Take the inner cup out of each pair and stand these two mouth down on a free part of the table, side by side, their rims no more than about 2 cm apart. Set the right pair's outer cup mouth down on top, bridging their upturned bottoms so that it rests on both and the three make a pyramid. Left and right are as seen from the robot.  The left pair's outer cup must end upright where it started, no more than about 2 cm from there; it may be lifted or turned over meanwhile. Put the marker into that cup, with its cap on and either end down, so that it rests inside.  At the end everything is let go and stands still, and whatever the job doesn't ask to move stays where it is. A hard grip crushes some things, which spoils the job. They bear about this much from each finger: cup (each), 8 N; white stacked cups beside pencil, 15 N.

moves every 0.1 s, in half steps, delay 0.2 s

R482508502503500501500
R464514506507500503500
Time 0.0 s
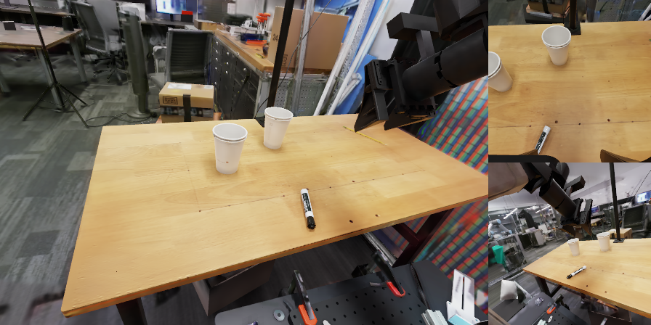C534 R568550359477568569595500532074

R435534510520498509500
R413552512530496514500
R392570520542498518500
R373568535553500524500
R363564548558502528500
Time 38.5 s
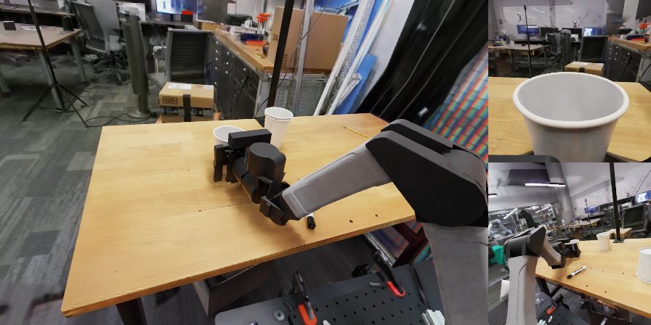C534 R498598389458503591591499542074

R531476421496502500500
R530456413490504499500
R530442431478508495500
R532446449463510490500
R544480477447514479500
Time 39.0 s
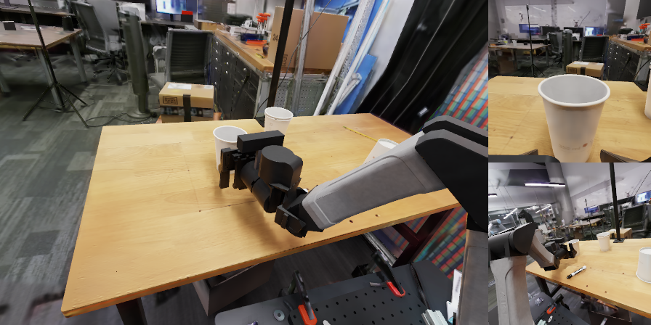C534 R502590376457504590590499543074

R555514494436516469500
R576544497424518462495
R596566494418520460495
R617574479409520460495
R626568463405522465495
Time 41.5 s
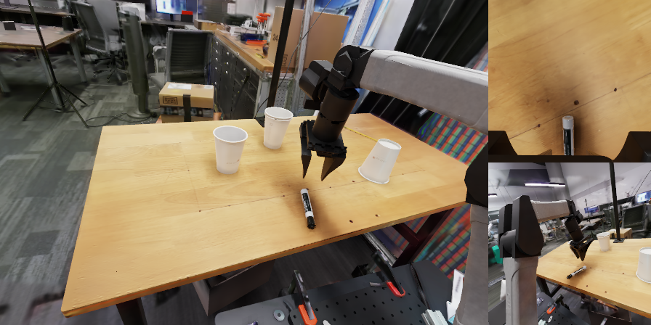C534 R549587362503597523600499491040

hold
R501496502
R499496503
R499496503
R499496503
R499496503
R499496503
R499496503
R499496503
R499496503
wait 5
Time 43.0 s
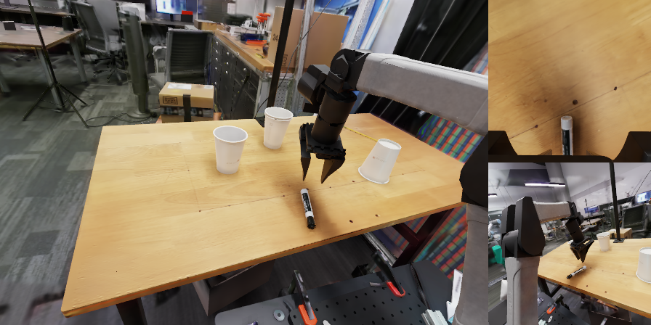C534 R549588362504598522600498491040

hold
R499520506
R499538510
R499538510
R501546509
R499546513
R499550513
R500540507
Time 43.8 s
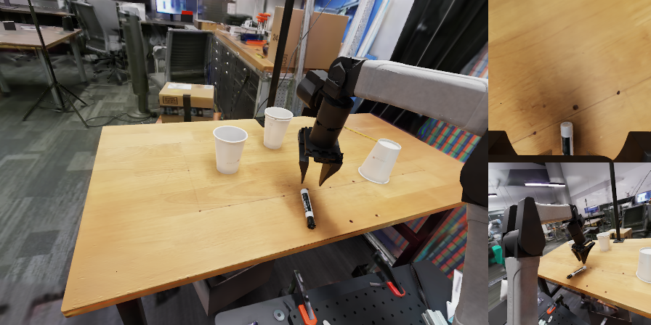C534 R549591363503597522600499490040

R500538507
R500536507
R500540504
R500540504
R501540502
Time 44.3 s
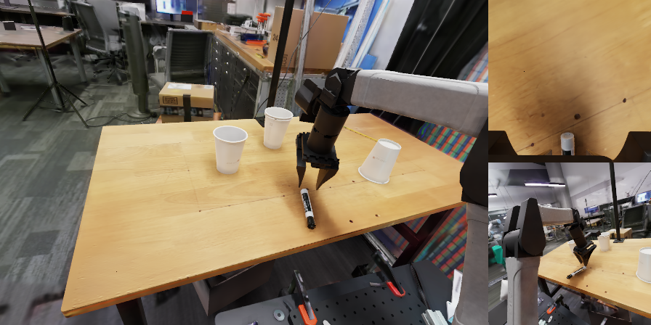C534 R549596365503597523599500490040

R501540502
R501536502
R502530499
R502526499
R502522496
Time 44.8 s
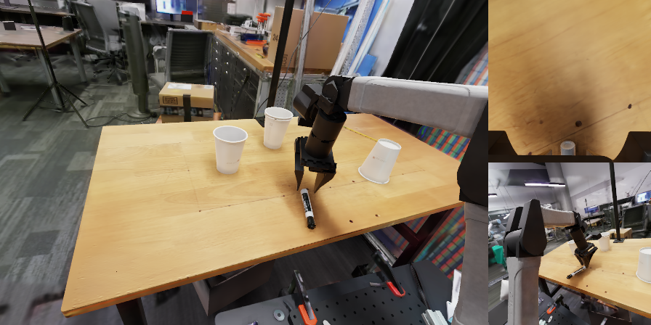C534 R549599366503597524600500490040

R502522496
R504522495496496498500
R504520495
R502512496
hold
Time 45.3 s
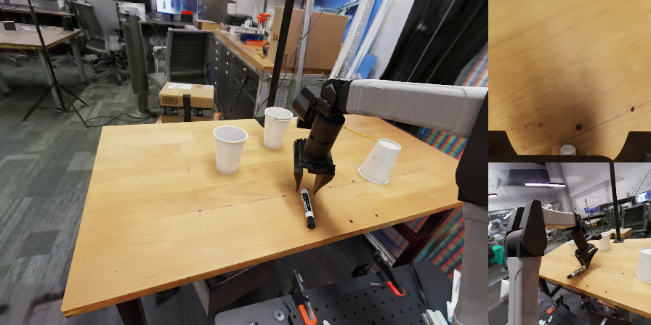C534 R549601366503597523600499491040

hold
hold
hold
hold
R500498500500500500493
